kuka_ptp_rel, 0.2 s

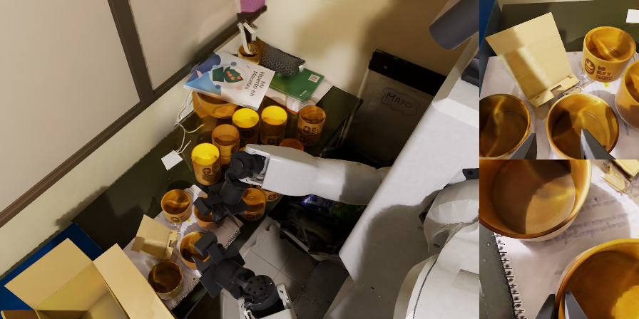R joints -4 -5 32 101 54 -47 76, 446 104 86, 12 47 -87, 97 -25 0, 6. L joints -32 47 -17 -133 45 18 -38, 387 228 179, 87 -6 -50, -7 -100 0, 27. Camera 134 404 974, 36 -46 -82, -79 -62 0

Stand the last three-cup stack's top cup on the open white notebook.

R: PTP_REL {A1 1.35, A2 0.55, A3 -1.84, A4 -0.84, A5 -2.91, A6 3.51, A7 -2.59}
R: GRIP(0.0)
L: GRIP(28.3)
